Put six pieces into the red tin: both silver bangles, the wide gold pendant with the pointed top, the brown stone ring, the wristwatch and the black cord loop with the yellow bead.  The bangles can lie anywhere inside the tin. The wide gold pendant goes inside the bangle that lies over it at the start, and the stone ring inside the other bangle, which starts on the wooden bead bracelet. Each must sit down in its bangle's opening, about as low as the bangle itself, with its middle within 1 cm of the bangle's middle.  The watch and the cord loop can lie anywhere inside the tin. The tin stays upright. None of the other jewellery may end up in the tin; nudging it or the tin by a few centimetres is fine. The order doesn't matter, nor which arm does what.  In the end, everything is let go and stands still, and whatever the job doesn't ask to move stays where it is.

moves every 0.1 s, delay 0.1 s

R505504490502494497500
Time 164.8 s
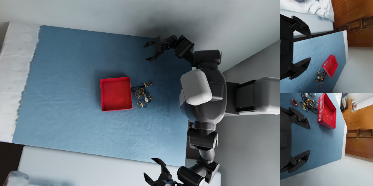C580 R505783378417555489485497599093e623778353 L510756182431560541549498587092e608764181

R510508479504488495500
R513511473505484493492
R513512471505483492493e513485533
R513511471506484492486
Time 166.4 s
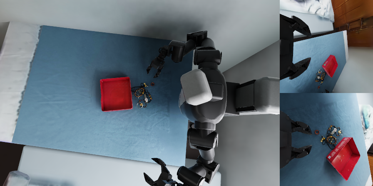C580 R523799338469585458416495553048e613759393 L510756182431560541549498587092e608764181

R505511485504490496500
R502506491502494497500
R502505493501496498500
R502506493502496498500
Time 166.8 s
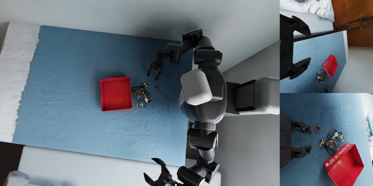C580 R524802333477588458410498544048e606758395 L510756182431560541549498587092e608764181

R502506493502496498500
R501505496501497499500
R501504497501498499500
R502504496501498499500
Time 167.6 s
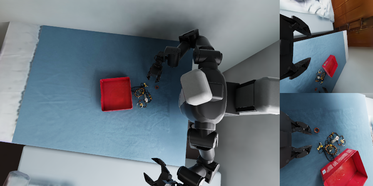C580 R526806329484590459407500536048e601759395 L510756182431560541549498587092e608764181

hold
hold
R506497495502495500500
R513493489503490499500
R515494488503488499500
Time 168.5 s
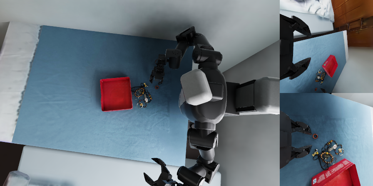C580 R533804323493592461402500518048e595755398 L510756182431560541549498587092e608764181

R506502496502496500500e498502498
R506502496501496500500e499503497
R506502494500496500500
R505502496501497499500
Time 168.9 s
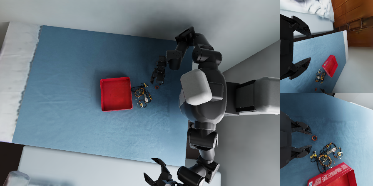C580 R535805321495592462401500512048e594755398 L510756182431560541549498587092e608764181

R505501497501497500500
R504501498501497500500
R503501499
hold
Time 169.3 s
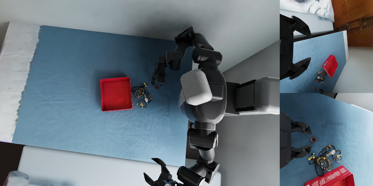C580 R536805320497593462400500509048e593755398 L510756182431560541549498587092e608764181

hold
hold
R500502500
R500505499
R499506498
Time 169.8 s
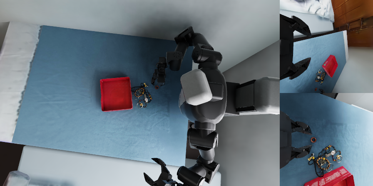C580 R536806320497593463400500509048e593755398 L510756182431560541549498587092e608764181

R500504498
R501504498
R500505497
R501506496
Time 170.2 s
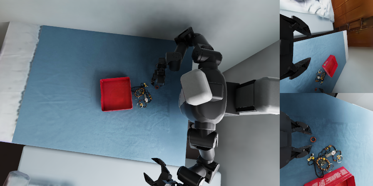C580 R536808319497593463400500509048e593756397 L510756182431560541549498587092e608764181

R501504497
R500504498
R500506498
R501507497
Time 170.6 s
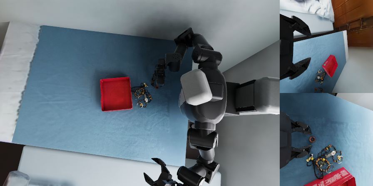C580 R536809319497593463400500509048e593757396 L510756182431560541549498587092e608764181

R501504497
R501503497
R500504498e504505495
R500504498e505506495
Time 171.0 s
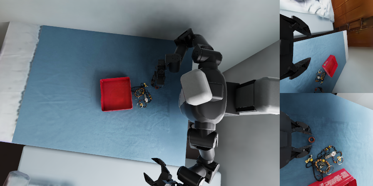C580 R536811318497593463400500508048e593758395 L510756182431560541549498587092e608764181

R501505498
R500504498
R500500500
R500500500
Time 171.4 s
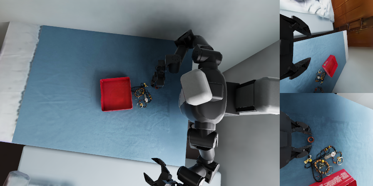C580 R536812317497593463400500508048e594759394 L510756182431560541549498587092e608764181

hold
hold
hold
hold
R500499500500500500489
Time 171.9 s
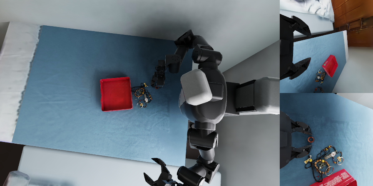C580 R536812317497593463400500509048e594759394 L510756182431560541549498587092e608764181

R500497501500500500489
R500498501500500500471
R500499501500500500476
R500499501500500500483
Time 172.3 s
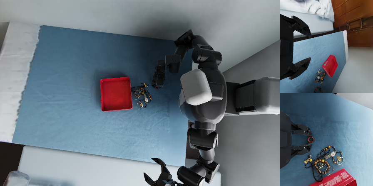C580 R536811317497593463400500509028e594759394 L510756182431560541549498587092e608764181

R500500501500500500489
R500500501500500500489
R500500501500500500489
R500491501
R500481501
R499471499
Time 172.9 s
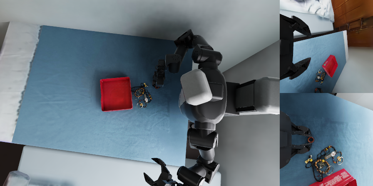C580 R536808318498593463400501509028e592758395 L510756182431560541549498587092e608764181

R499468499
R498479499
R498492500
hold
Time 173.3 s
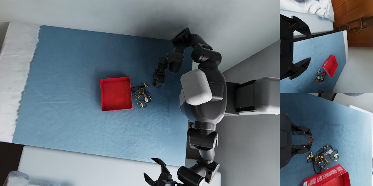C580 R536800318497593463400500509028e586756396 L510756182431560541549498587092e608764181

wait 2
R487493496
R474487494
R474488495
R475488494499499501490
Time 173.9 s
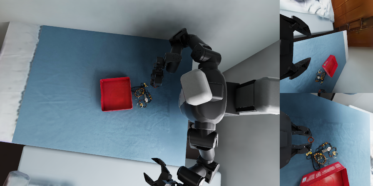C580 R529796317497593463400500509028e579755394 L510756182431560541549498587092e608764181

R472486492e470488496
R465482493e465483496
R474485496
R475489494500499501490
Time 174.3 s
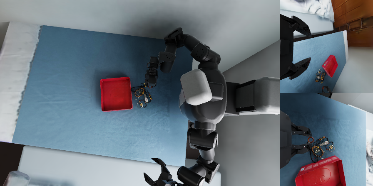C580 R518791314497592462400500508028e568751392 L510756182431560541549498587092e608764181

R471490492
R464488492499499501490e473485492
R475491494e480484498
R473492496
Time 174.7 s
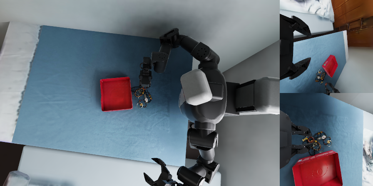C580 R507787312497592461400500506028e559748389 L510756182431560541549498587092e608764181

R469495493
R464496491499499500490
R475497493
R475499494e484487493
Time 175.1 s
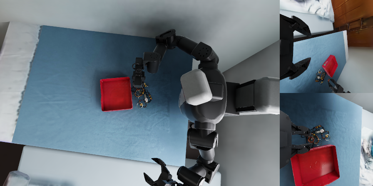C580 R497786309498592461400500505028e553745386 L510756182431560541549498587092e608764181

R469499492e480485490
R462499493500499500490
R475500494
R477507495
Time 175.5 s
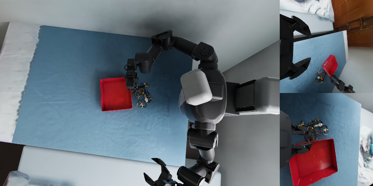C580 R484786307498592460400500504028e546741380 L510756182431560541549498587092e608764181

R472513493
R468517492500499500490
R479511495
R486517497
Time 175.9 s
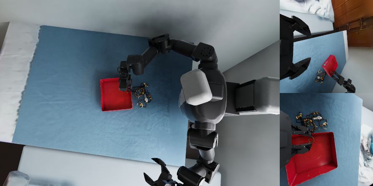C580 R473792305499591460400500503028e542742375 L510756182431560541549498587092e608764181

R486527496
R486535496
R492524497
R495521498
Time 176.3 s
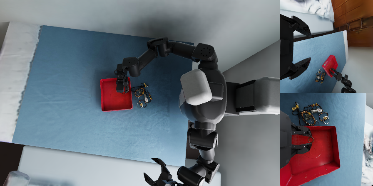C580 R468802304499591460400500503028e541744370 L510756182431560541549498587092e608764181

R495523498
R498522499
R500514499
R500509499
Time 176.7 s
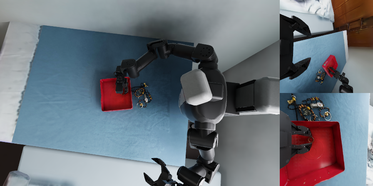C580 R466808303499591460400500503028e541746368 L510756182431560541549498587092e608764181

R501506499499500500514
R501503499500500500513
R500501499500500500510
hold
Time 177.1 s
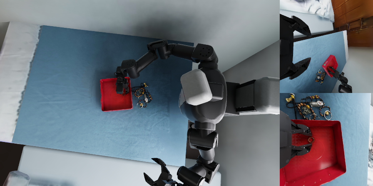C580 R467810303499591459400500503039e542747368 L510756182431560541549498587092e608764181

hold
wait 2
R499493500
R499487500
R499482500
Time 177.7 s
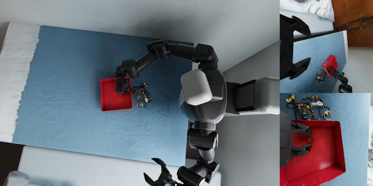C580 R467808303499591459400500503039e541746368 L510756182431560541549498587092e608764181

R499480501
R499486501
R499494501
hold
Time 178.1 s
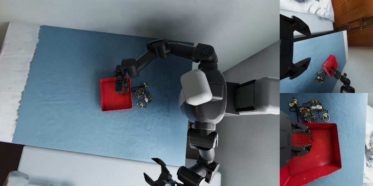C580 R466803303498591459400499503039e540744369 L510756182431560541549498587092e608764181

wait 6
R502485500500498500500
R504469499500496500500
R516460498500493501489
R530461497500491501489
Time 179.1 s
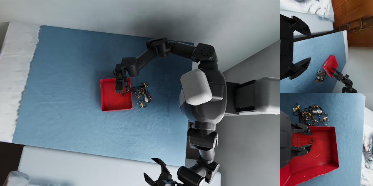C580 R470794303502591459400501498038e541742372 L510756182431560541549498587092e608764181

R536478497500491501491
R535492497501492501500
R537501498501493500500
R523502498500496500500
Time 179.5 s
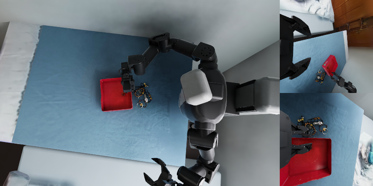C580 R483788302505592460401500488029e543740378 L510756182431560541549498587092e608764181

R523508498500496500500e507497512
R529511498501495500500e509498514
R535513499502493500500
R522509498500495500500
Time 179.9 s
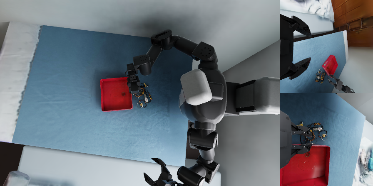C580 R495791300508592461402500480029e547741383 L510756182431560541549498587092e608764181

R520514499500496500500
R521517499500495500500
R524518498501495500500
R519515499501496500500
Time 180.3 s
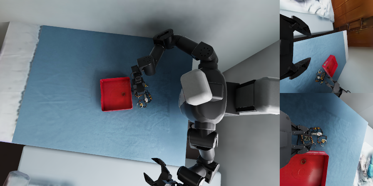C580 R503796300510592462403500474029e551743385 L510756182431560541549498587092e608764181

R513510499
R509509500
R508508499500499500500
R509508500
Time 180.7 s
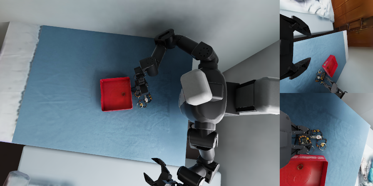C580 R507799299511592462404500472029e553745386 L510756182431560541549498587092e608764181

R507507500500498500500
R506506500
R505506500
R505506500
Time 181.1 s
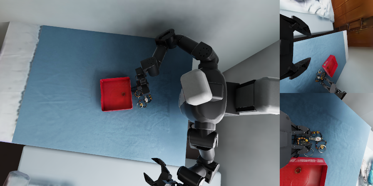C580 R510801299512592462405500470029e555746387 L510756182431560541549498587092e608764181

R505506500
R504505500
R502503500
hold
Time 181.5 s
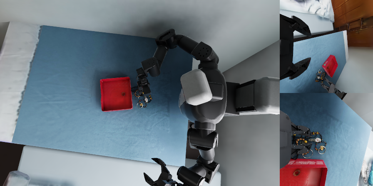C580 R512803299512592462405500470029e555745388 L510756182431560541549498587092e608764181

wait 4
Re493486504
Re488473508
R498498502e485466509
R498498502e485465507
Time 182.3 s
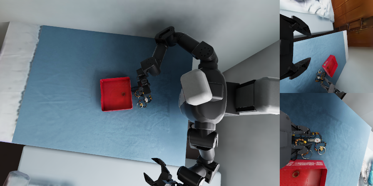C580 R512803298512591461404500470029e553738390 L510756182431560541549498587092e608764181

R498499503e486464505
R498499503e487464503
R497499503e487464501
R497499503e488463499
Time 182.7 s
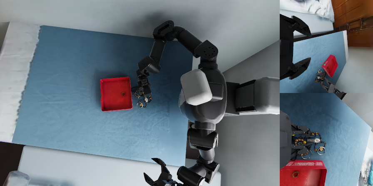C580 R513803298513591461405500470029e548724391 L510756182431560541549498587092e608764181

R497499503e489463497
R498499503e489463494
R497499503e490464492
R497499503e490464490
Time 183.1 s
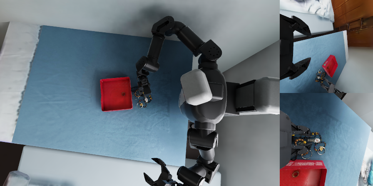C580 R512803298512591461405500470029e544711390 L510756182431560541549498587092e608764181

R497499503e492470490
R498499503
R498500502
hold
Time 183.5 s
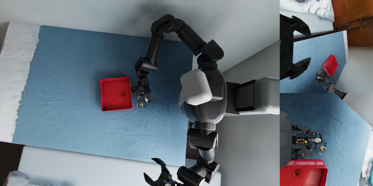C580 R512803299512592462405500470029e541703388 L510756182431560541549498587092e608764181

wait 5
R501508496
R501517492501501500500
R504518493
R504513496
